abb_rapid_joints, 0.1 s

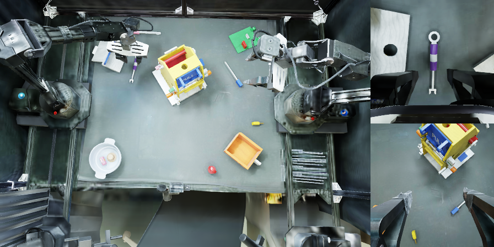R joints -8 -44 28 0 61 0, 35 -195 335, 8 67 -74, 99 -12 0, 62. L joints 36 5 32 0 52 -48, 178 207 58, -1 0 -100, -14 -99 0, 41. Camera -267 -11 1064, 19 0 -98, 2 -100 1
T_ROB_R: MoveAbsJ [-7.7,-44.0,28.3,0.4,61.4,0.3], vmax, fine, tool0;
T_ROB_R: g_MoveTo 62.3;
T_ROB_L: MoveAbsJ [35.8,4.6,31.9,0.3,52.1,-47.7], vmax, fine, tool0;
T_ROB_L: g_MoveTo 41.0;

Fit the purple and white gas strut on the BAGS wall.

T_ROB_R: MoveAbsJ [-8.2,-42.9,28.3,0.6,61.3,-0.3], vmax, fine, tool0;
T_ROB_R: g_MoveTo 62.6;
T_ROB_L: MoveAbsJ [35.3,5.1,32.2,0.4,51.5,-47.6], vmax, fine, tool0;
T_ROB_L: g_MoveTo 41.5;
